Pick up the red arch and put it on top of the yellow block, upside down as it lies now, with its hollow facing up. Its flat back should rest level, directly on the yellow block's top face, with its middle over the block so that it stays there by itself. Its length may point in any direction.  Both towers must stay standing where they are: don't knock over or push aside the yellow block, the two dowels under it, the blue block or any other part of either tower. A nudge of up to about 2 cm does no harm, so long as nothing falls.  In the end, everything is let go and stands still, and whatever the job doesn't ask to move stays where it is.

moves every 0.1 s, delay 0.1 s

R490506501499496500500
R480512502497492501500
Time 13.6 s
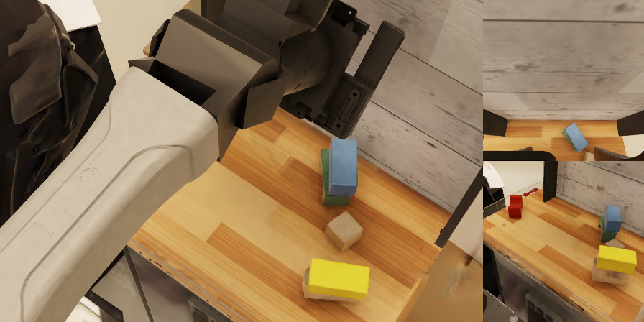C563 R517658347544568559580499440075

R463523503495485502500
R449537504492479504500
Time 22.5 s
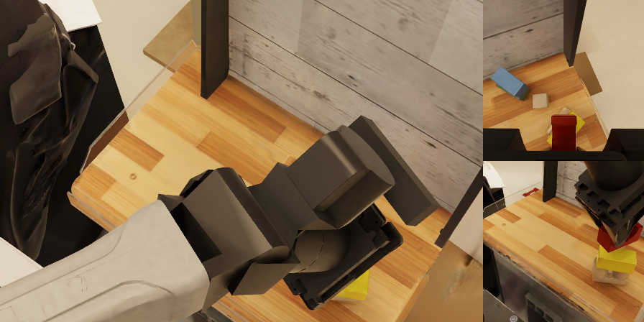C563 R519683311549582531552501415028

R503513501
R501512500
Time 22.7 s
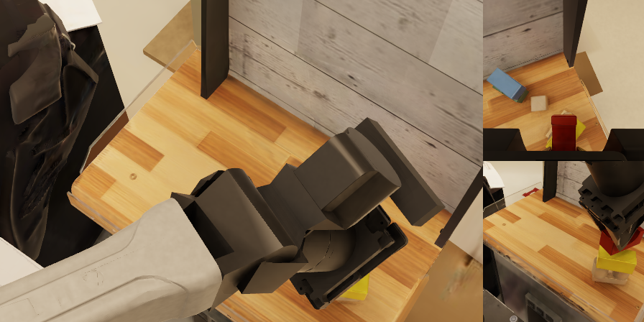C563 R520685312549582531552501415028

R500510500
R500508500
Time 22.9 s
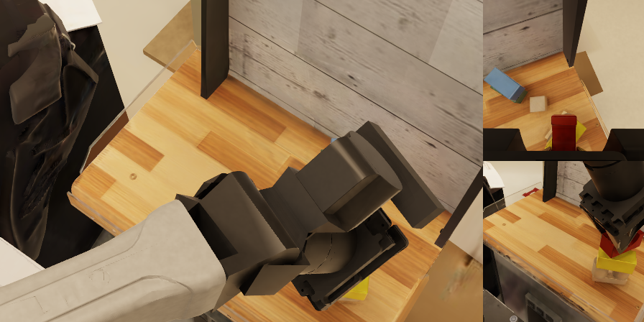C563 R520686312548582531552501415028

R500507500
R500506500
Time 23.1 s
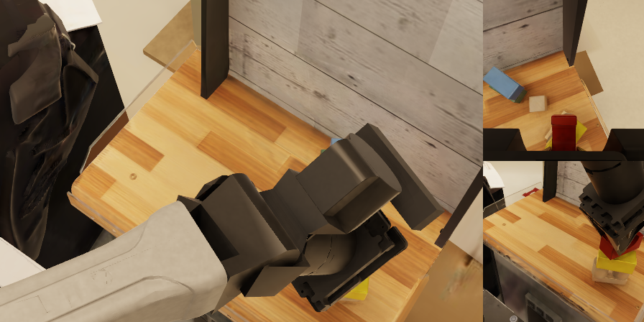C563 R520687312548582530552501415028

R500505500
R500504500
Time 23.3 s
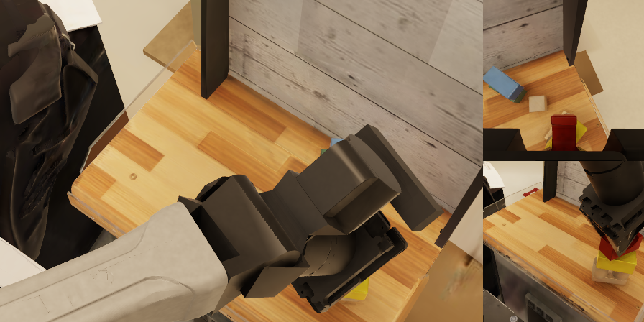C563 R520687312548582530552501415028

R500504500
R500504500
R500504500
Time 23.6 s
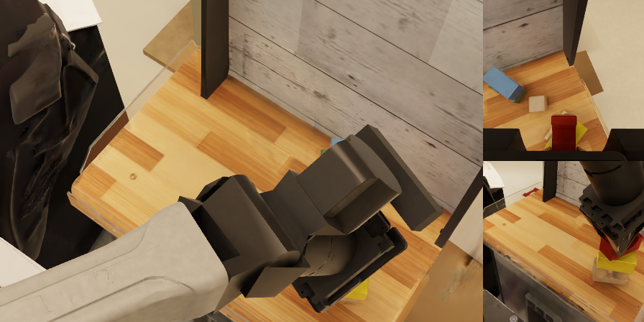C563 R520688312548582530552501415028

R500503500
hold
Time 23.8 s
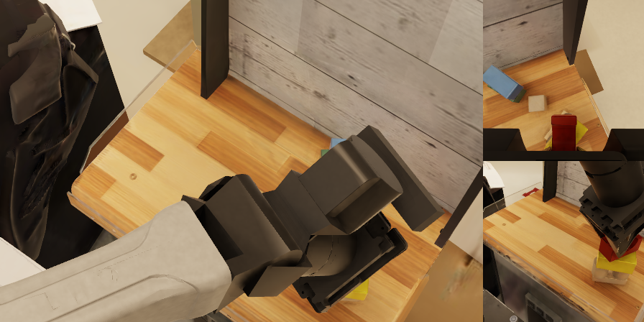C563 R520688312548583530552501415028

hold
R500500500500500500523
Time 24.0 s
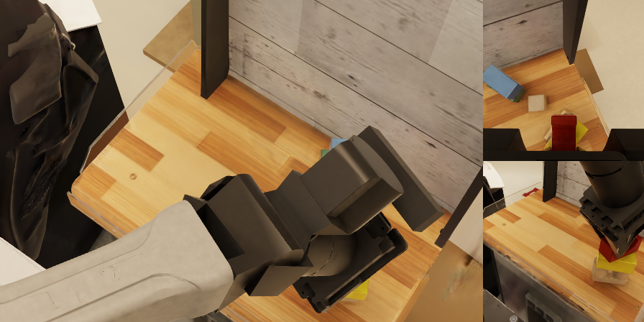C563 R520688312547583530552501415028

R500500500500500500523
R500500500500500500522
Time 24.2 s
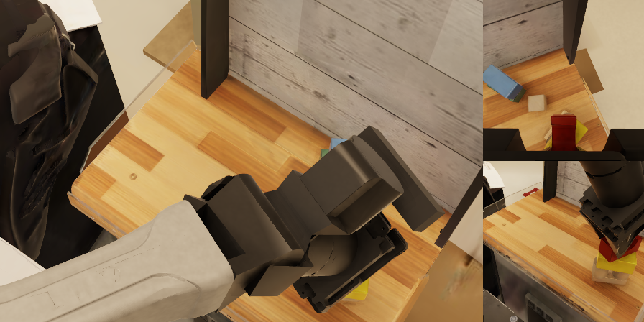C563 R520688312547583530552501415038

hold
hold
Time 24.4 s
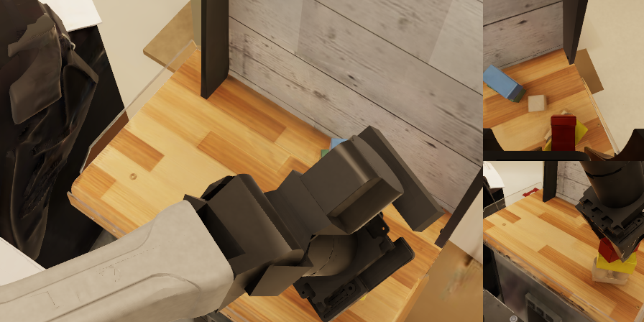C563 R520688312547583530552501415050

hold
hold
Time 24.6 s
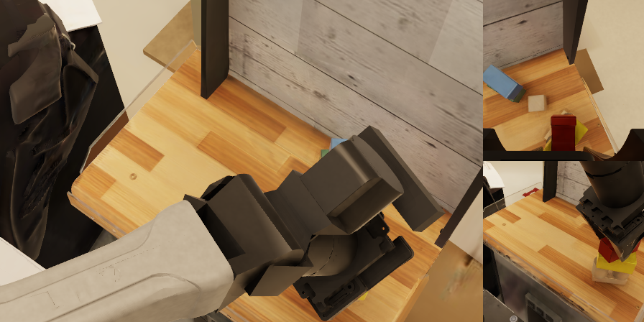C563 R520688312547583530552501415049

hold
R502494502500500500525
R505488503500500500525
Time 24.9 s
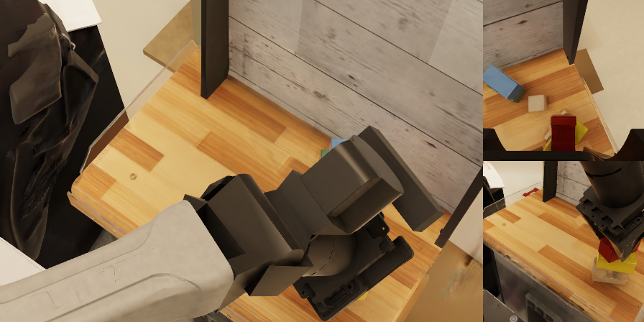C563 R520689312547583530552501415056

R504475503500500500512
R505461503
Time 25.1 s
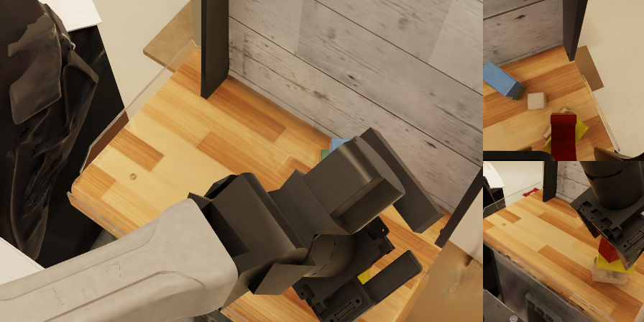C563 R519689311545585528552501415075

R502450501503500495500
R495448497503500495500
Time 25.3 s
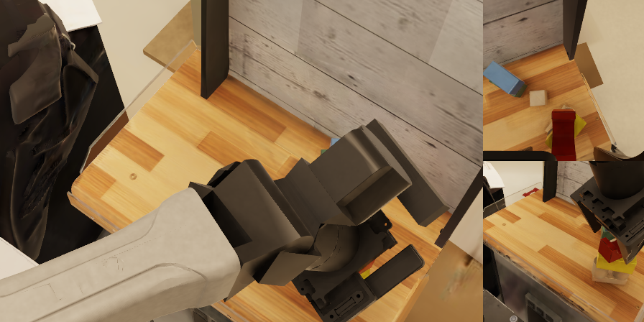C563 R519684311543586528552501415074

R490452494503500495500
R490455495503500494500
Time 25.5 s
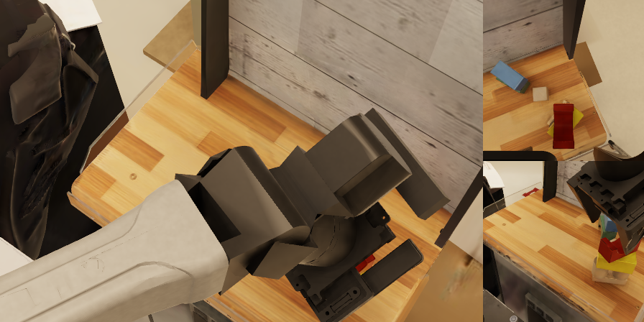C563 R517679309543586527552501415074

R496467498503500494500
R500478500503500495500
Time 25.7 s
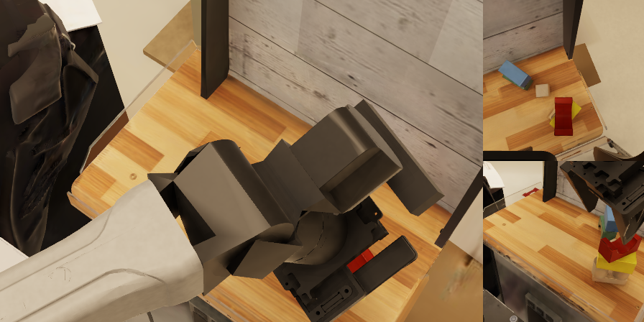C563 R515674308544585528552501415074

R502485502502500496500
R502486501502500496500
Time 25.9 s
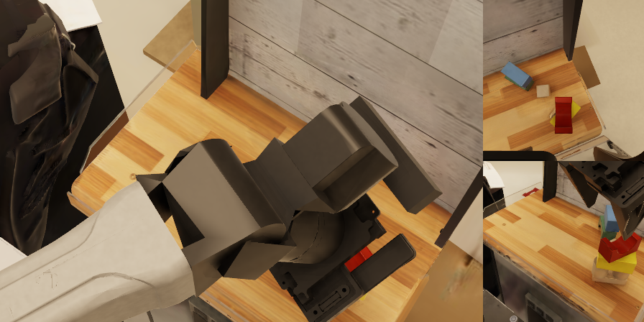C563 R515672308545585528552501415074

R502486501502500496500
R502486501502500496500
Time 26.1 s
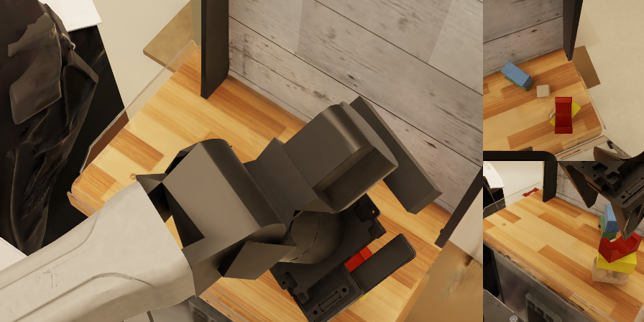C563 R515672308545585528552501415074

R502488501501500497500
R502492501
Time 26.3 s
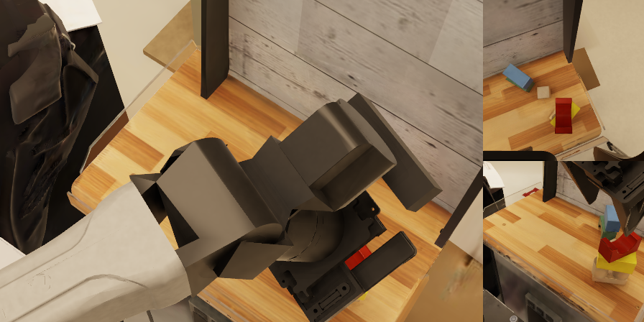C563 R515670308546584529552501415074

R501497501
hold
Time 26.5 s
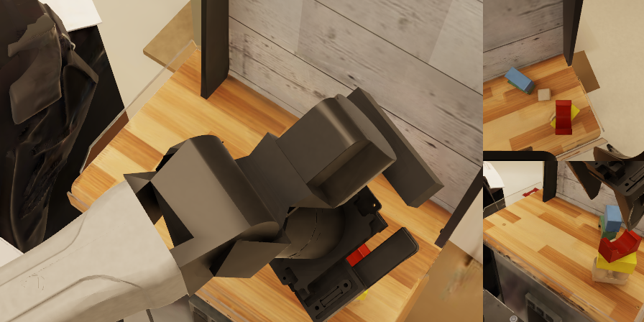C563 R515669308547583530552501415074

hold
hold
